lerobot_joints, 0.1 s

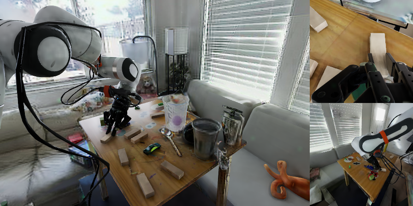R joints 7 23 15 -98 -6 75 3, 419 145 20, -66 -26 -71, -37 93 0, 25. Camera 127 -451 416, 63 67 -39, 72 -70 -4
{"j1.pos": 7.0, "j2.pos": 22.6, "j3.pos": 14.9, "j4.pos": -97.8, "j5.pos": -5.6, "j6.pos": 75.3, "j7.pos": 3.4, "grip.pos": 28}

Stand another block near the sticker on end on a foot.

{"j1.pos": 7.1, "j2.pos": 22.9, "j3.pos": 15.0, "j4.pos": -97.2, "j5.pos": -5.6, "j6.pos": 74.9, "j7.pos": 3.5, "grip.pos": 0}
